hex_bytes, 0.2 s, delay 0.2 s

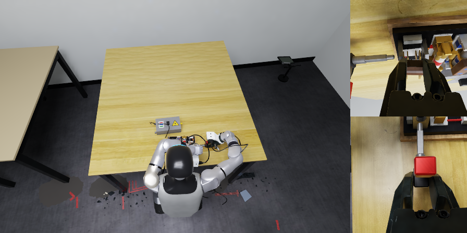R 194 1134 486, -65 76 -2, -2 0 100, 18. L 96 1116 469, -9 86 50, -99 -11 1, 20. Camera 1181, -1 85 53, 100 1 0

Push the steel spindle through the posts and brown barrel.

800800800800800800F7781480482487E7F87B1E93
